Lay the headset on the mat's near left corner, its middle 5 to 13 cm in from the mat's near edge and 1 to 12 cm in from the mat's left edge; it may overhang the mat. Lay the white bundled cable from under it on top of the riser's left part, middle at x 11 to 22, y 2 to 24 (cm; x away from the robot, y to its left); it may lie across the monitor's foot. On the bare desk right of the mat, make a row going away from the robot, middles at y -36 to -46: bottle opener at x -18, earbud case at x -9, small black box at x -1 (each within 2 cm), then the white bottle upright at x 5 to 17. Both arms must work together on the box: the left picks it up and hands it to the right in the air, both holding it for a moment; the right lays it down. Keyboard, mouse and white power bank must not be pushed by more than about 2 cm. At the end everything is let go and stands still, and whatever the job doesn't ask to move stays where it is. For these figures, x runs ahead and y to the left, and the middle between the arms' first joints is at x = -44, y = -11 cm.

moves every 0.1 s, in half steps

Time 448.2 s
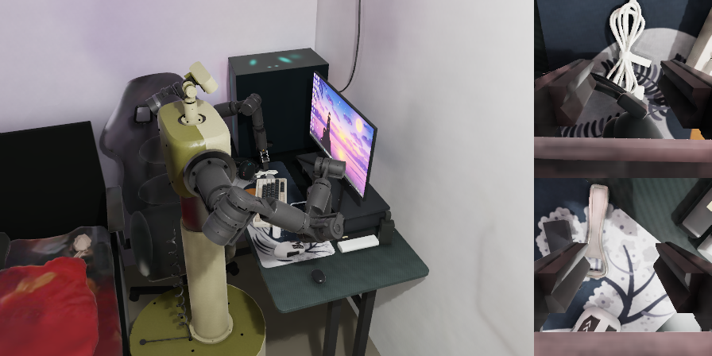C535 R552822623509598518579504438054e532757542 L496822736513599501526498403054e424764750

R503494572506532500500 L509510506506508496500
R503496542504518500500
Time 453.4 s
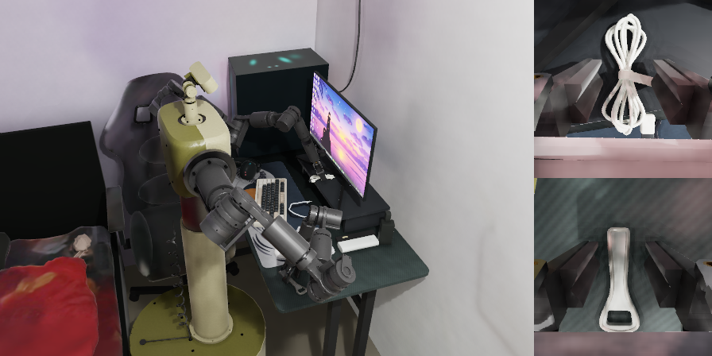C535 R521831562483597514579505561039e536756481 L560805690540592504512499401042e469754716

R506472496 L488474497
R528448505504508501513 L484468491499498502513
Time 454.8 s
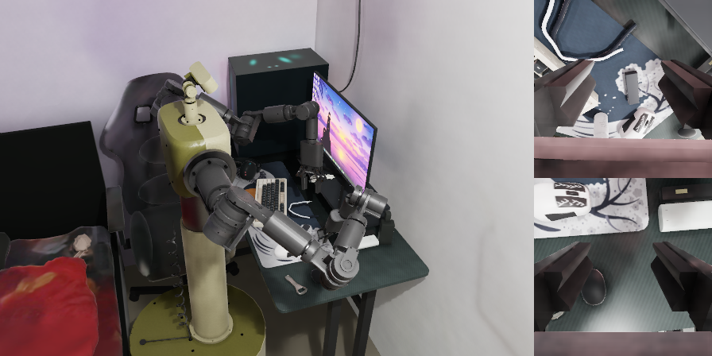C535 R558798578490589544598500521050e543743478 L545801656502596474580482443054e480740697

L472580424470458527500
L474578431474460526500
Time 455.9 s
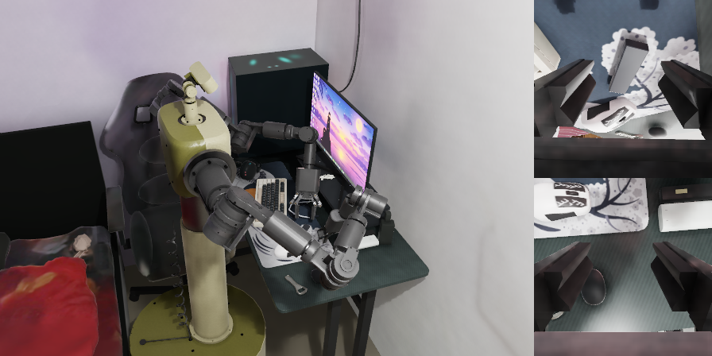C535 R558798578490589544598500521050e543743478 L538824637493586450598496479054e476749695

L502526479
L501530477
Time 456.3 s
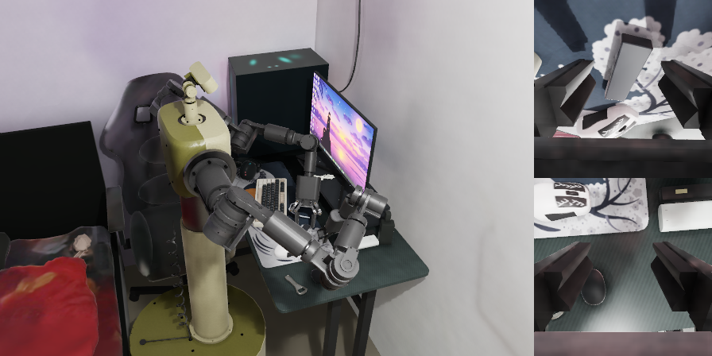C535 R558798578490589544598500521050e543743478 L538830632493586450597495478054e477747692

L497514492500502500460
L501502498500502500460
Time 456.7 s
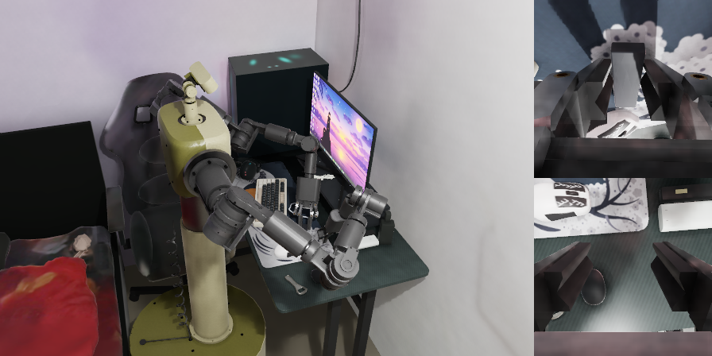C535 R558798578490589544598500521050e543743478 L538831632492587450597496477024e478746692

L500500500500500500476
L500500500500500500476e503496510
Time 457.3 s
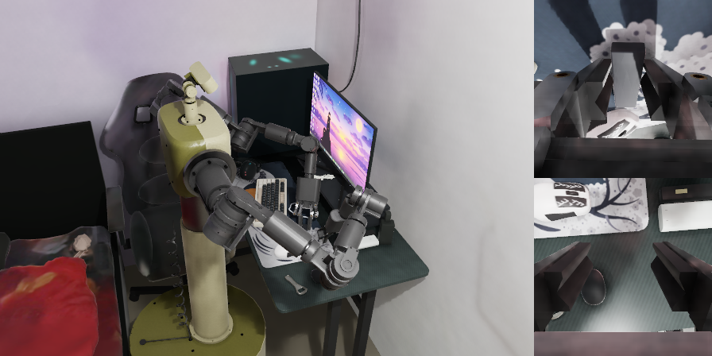C535 R558798578490589544598500521050e543743478 L538831632492586450597495477024e478745693

hold
hold
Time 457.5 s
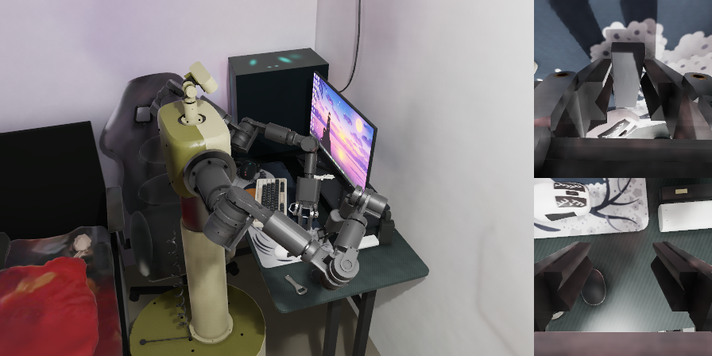C535 R558798578490589544598500521050e543743478 L538831632492586450597495477024e478745693

hold
R495496513 L500488500
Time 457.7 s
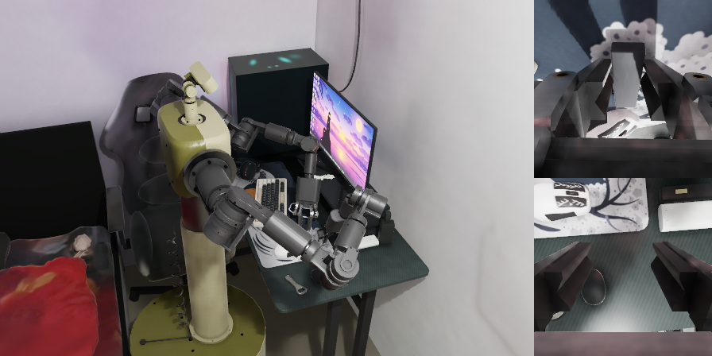C535 R558797578490589544598500521050e543743479 L538831632492586450597496477024e478745693

R490492524 L500476500
R482484551 L503452499
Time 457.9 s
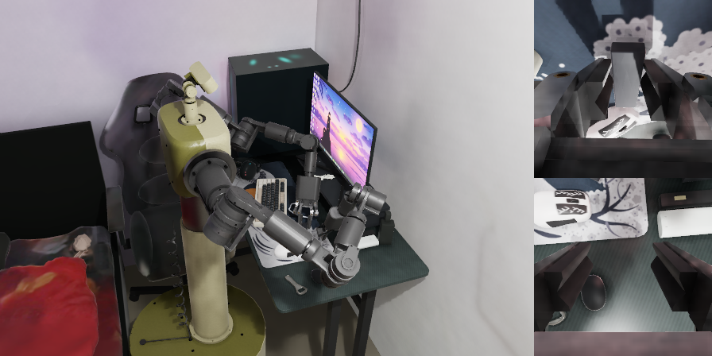C535 R557796582490589544598500521050e544743482 L538828632492586450597496478024e478745694

R475478574 L503432497
R468474591 L508416490501476498490
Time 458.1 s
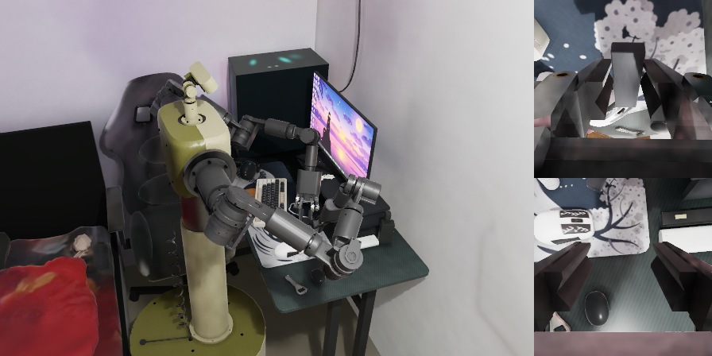C535 R554794590490589544598500521050e547743491 L539819631495587450598496482024e478744697

R465470600 L513408484500450500490e478530571
R465472594 L511416483499452497490e483516554
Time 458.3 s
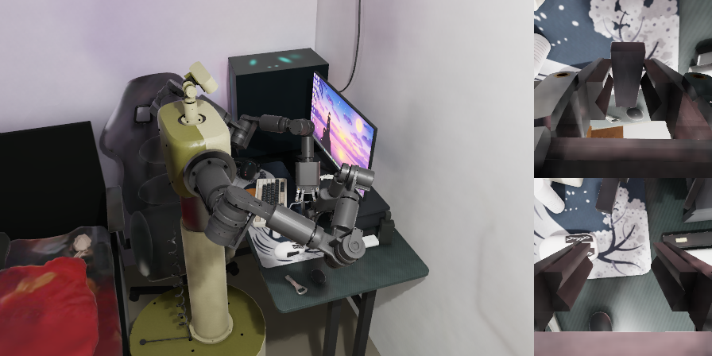C535 R551791599490589544598500521050e548743499 L540811630502587450600496498024e477747703

R469474584 L510424485501458498490
R476482559 L507450492501472498490
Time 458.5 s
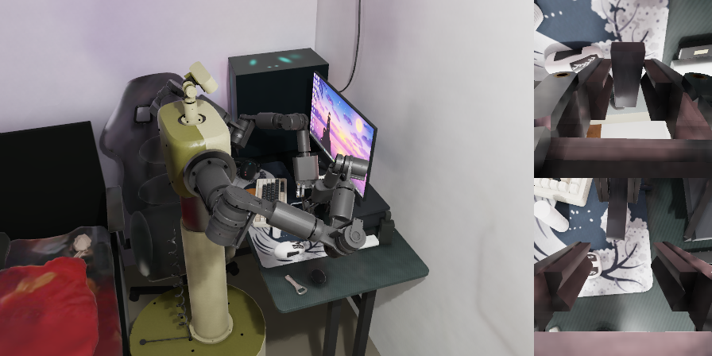C535 R547788609490589544598500521050e549741509 L542801628512587451598495517024e475748706

R485488537 L505468493499484497490
R494496515e496506522 L503486497500492500490
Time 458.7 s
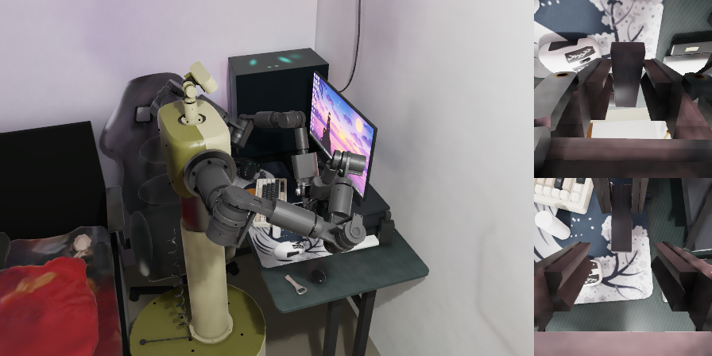C535 R546787612491589544598500521050e549741512 L542799628515587452597495522024e475748707

Re496508509
hold
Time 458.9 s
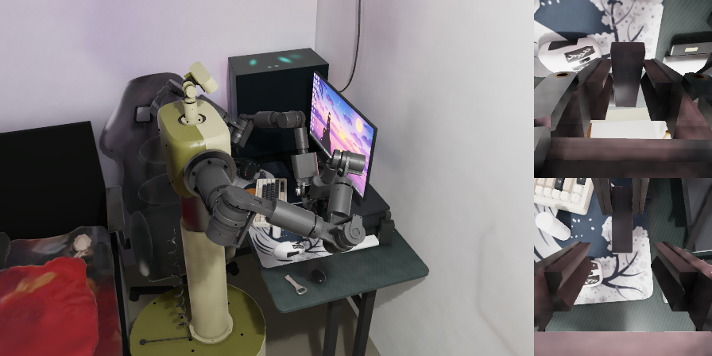C535 R546787612491589544598500521050e549742513 L542799628515587452597495522024e475748706

hold
hold
R500508506
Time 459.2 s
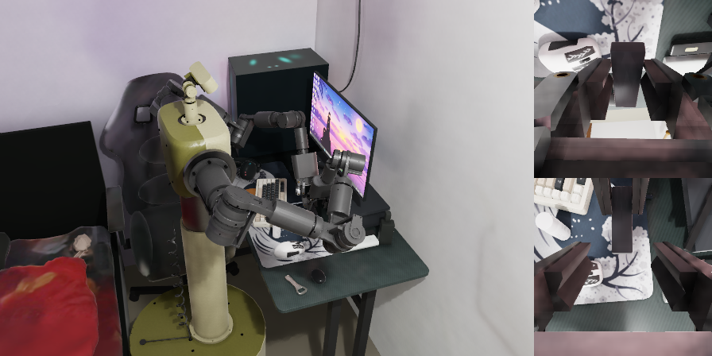C535 R546787612491589544598500521050e549742513 L542799628515587452597495522024e475748706

R497518512
R496532520
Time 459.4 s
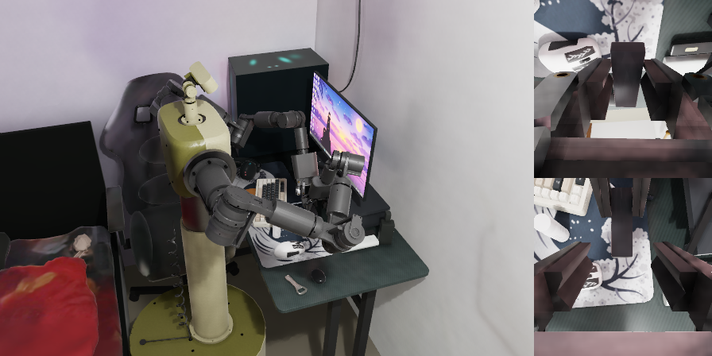C535 R546790614491589544598500521050e548743514 L542799628515587452597495522024e475748706

R494542526
R493538523
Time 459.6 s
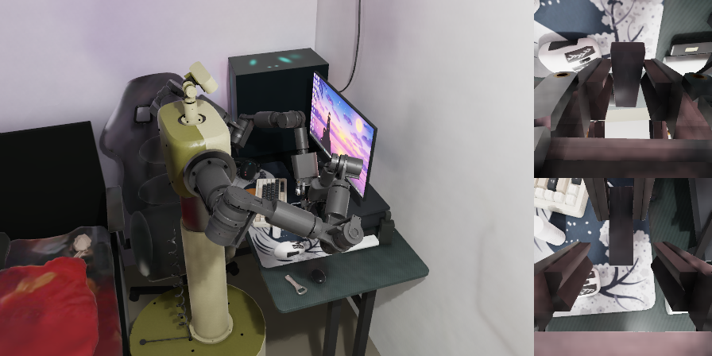C535 R545794617491589544598500521050e547745516 L542799628515587452597495522024e475748706

R495530517
R497524512
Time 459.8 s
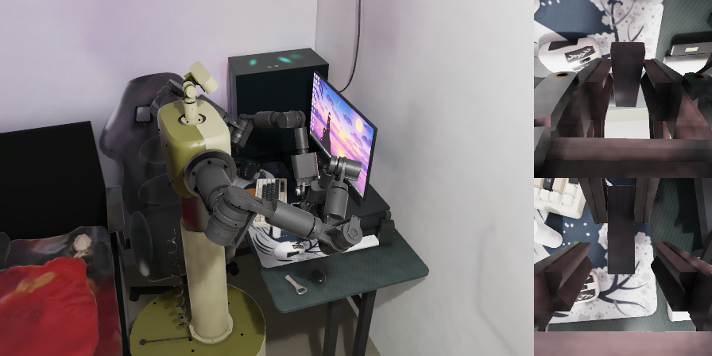C535 R545797618491589544598500521050e546747517 L542799628515587452597495522024e475748706

R498520510
R498510506500500500460
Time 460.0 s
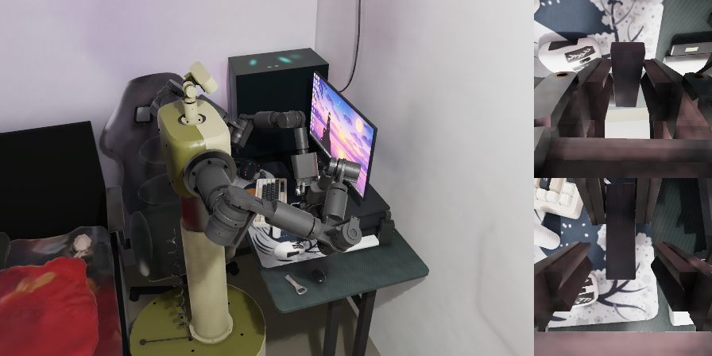C535 R545799619491589544598500521050e546748517 L542799628515587452597495522024e475748706

R499502502500500500460
R500500500500500500460
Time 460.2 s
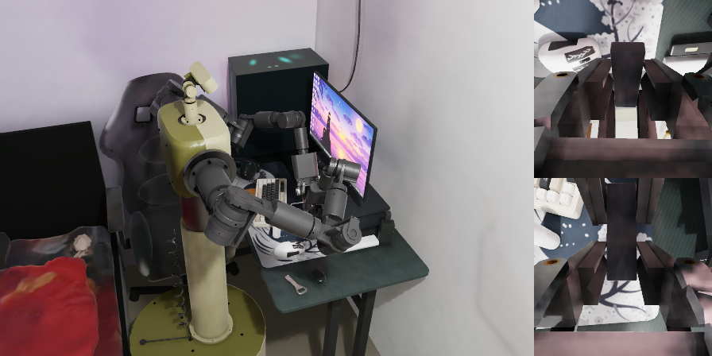C535 R545799619491589544598500521024e546748518 L542799628515587452597495522024e475748706

R500500500500500500476
R500500500500502500476
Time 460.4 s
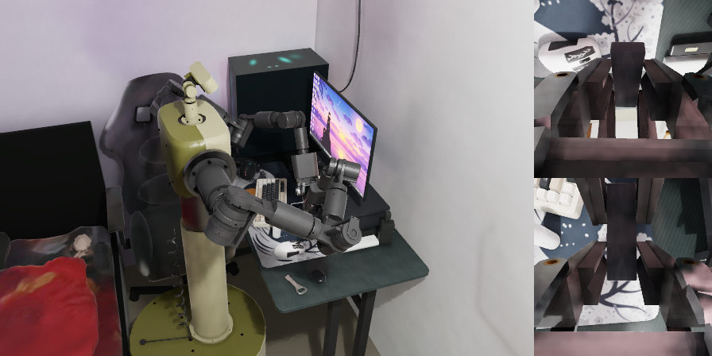C535 R545799619491589544598500521024e546748518 L542799628515587452597495522024e475748706

R500500500500502500476
hold
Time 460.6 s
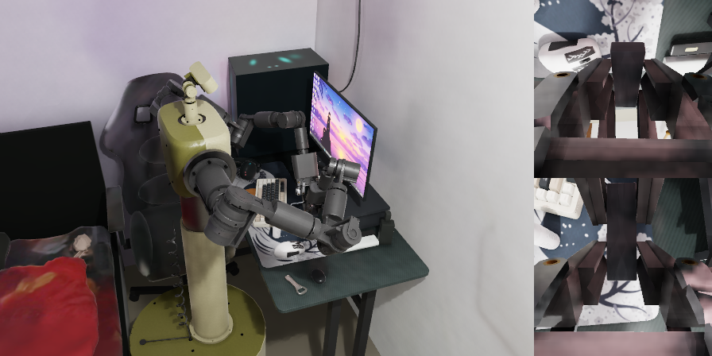C535 R545799619491589544598500521024e546748518 L542799628515587452597495522024e475748706

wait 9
L500500500500500500529
L500500500500500500529
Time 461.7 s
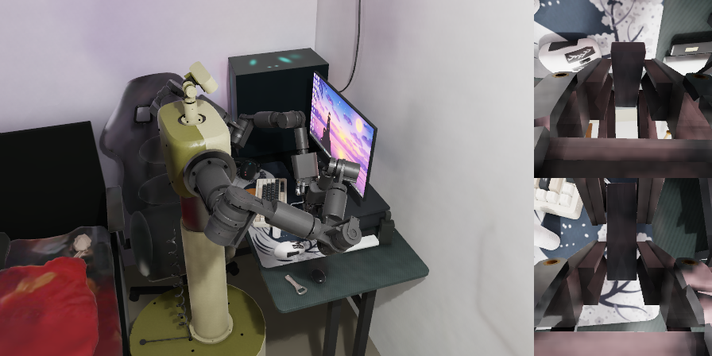C535 R545799619491589544598500520024e546748518 L542799628515587452597495522034e475748706

L500500500500500500526
L500500500500500500508
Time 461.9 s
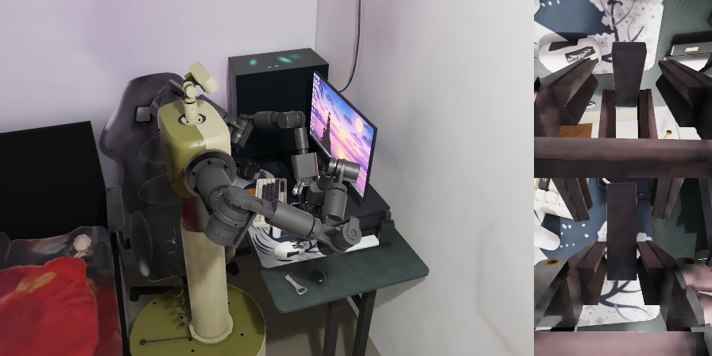C535 R545799619491589544598500520024e546748518 L542799628515587452597495522051e475748706

hold
hold
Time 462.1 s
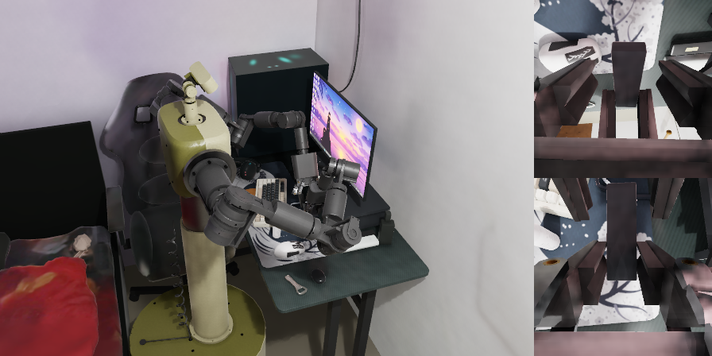C535 R545799619491589544598500520024e546748518 L542799628515587452597495522051e475748707

hold
L497490507
L497480512
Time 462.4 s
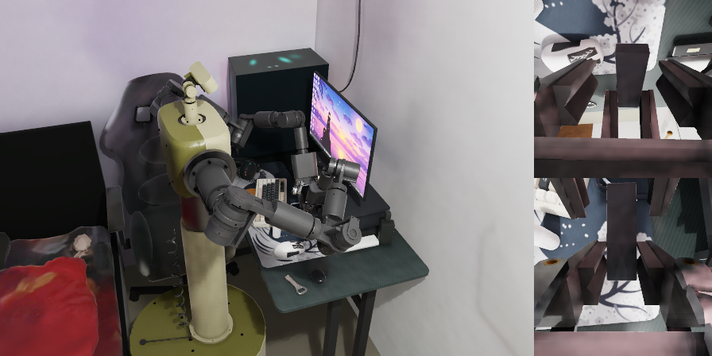C535 R545799619491589544598500520024e546748517 L541798628515587453598496522051e475747707

R504500484 L490458530
R506500470 L483442549
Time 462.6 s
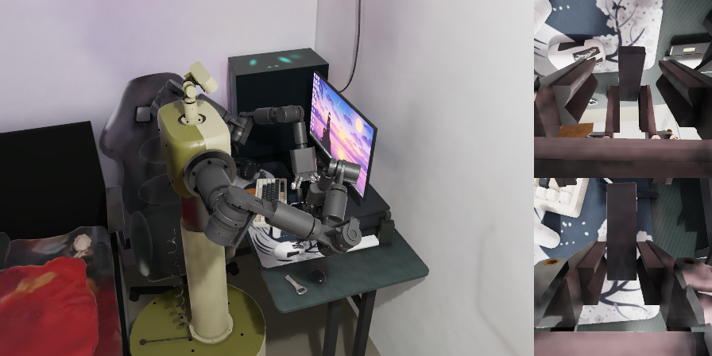C535 R545799617491589544598500521024e546748515 L540793632514587452598496522051e475746710

R516506438 L472456575510500502527
R523510410 L460472594519500506527
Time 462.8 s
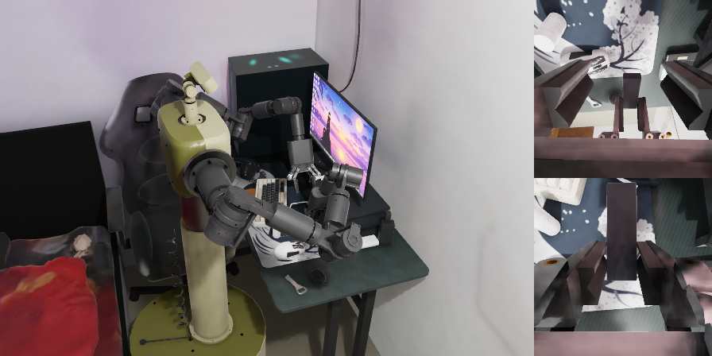C535 R547800610491589544598500521024e546748508 L536789641513589457598496521065e475743715

R535528400499494502490 L456486601523500507520e493492529
R545544397499488502490 L454494600521500506505e488504525
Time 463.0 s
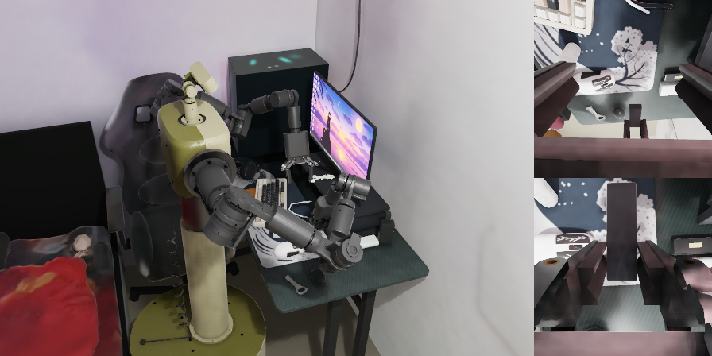C535 R551803599489589543597500526024e545749498 L532787652511593465598496521076e474742718

R550552397499490502490 L457496591519500506500
R550556401500492500490 L460500583517498505500
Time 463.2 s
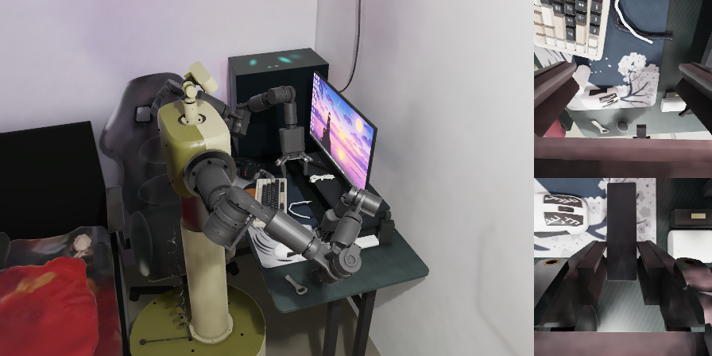C535 R556809589487589543595500530024e543750489 L527787661509595471598497521076e472742722

R549558403500492500490e474514436 L473498556512498503500
R550558401497490501490e474512447 L485500533507500503500e497510497
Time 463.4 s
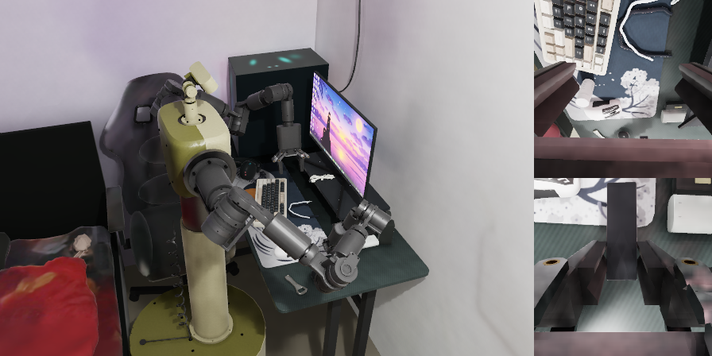C535 R562815578485589543594499534024e540751482 L525787667508596475598497522076e471742724

R541554417497492501490 L493500517e500514485
R533550433499494502490
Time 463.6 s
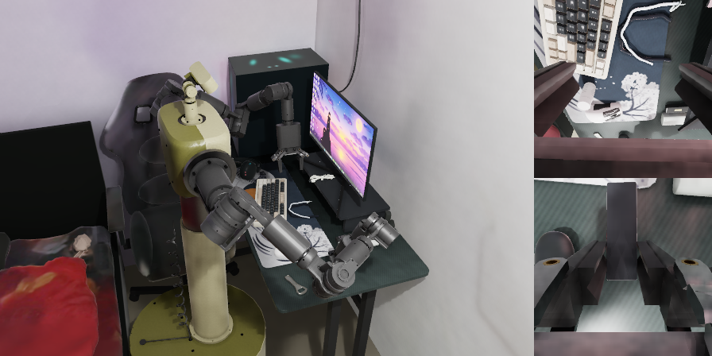C535 R565820571484590541593500536024e539751479 L524786668508597476598497522076e472743723

R517550464
R504552489
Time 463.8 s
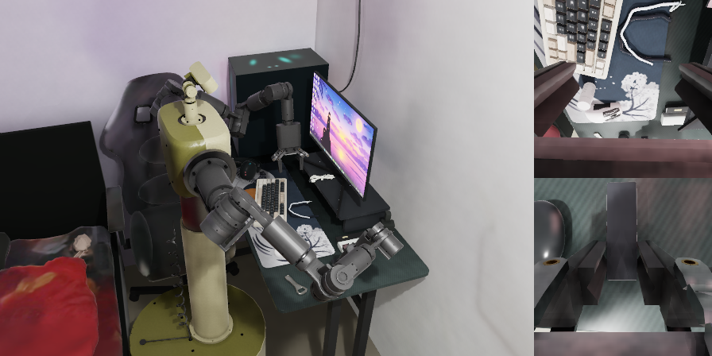C535 R568826566483589541593500538024e537753477 L524786668508597476598497522076e472743723

R500540500
R500528500 Le502514484
